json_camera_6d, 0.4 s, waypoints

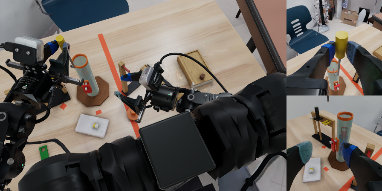R -63 -27 649, -94 -25 24, 33 -85 41, 42. L -180 -114 542, 27 -80 53, 96 25 -10, 16. Camera 798, 0 -42 -91
{"right": {"position": [-0.063, -0.027, 0.649], "rotation": [-0.102, -0.469, -0.877, 0.335, -0.847, 0.414], "gripper": 0.042}, "left": {"position": [-0.180, -0.114, 0.542], "rotation": [0.052, -0.539, -0.841, 0.962, 0.254, -0.104], "gripper": 0.016}}

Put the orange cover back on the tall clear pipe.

{"right": {"position": [-0.023, 0.042, 0.746], "rotation": [-0.207, -0.557, -0.805, 0.566, -0.739, 0.366], "gripper": 0.041}, "left": {"position": [-0.242, -0.035, 0.636], "rotation": [-0.015, -0.568, -0.823, 0.996, -0.081, 0.038], "gripper": 0.000}}
